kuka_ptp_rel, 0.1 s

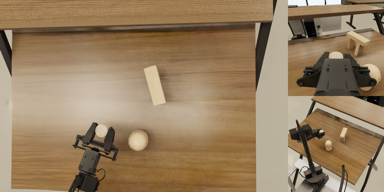R joints 56 13 44 84 -69 -32, 285 144 98, 92 -32 -25, -33 -94 0, 28. Camera 349 -10 786, 2 8 -100, -2 -100 -8

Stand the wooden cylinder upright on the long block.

PTP_REL {A1 -2.81, A2 -0.43, A3 -1.53, A4 0.91, A5 0.65, A6 -2.43}
GRIP(0.0)
